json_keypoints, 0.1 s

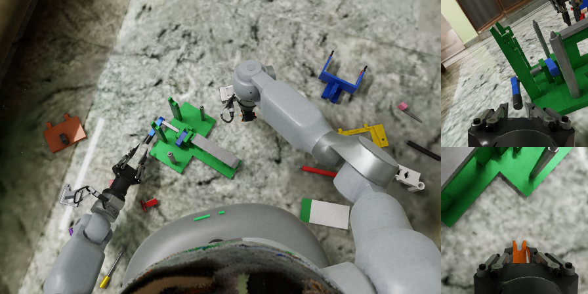R 491 -160 54, 1 0 -100, 100 -1 1, 23. L 450 175 64, 79 -51 -35, -62 -63 -47, 27. Camera 115 -5 1261, 24 -5 -97, -20 -98 0
{"right": {"points": [489.3, -160.3, 174.2, 469.3, -160.0, 53.9, 512.4, -160.6, 54.4]}, "left": {"points": [355.7, 236.8, 105.4, 435.6, 160.5, 52.9, 464.8, 190.5, 75.0]}}

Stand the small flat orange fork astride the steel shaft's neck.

{"right": {"points": [489.4, -168.8, 193.2, 477.7, -152.3, 74.5, 497.7, -152.0, 74.3]}, "left": {"points": [335.1, 247.4, 113.5, 417.2, 171.1, 64.6, 444.9, 198.2, 91.5]}}
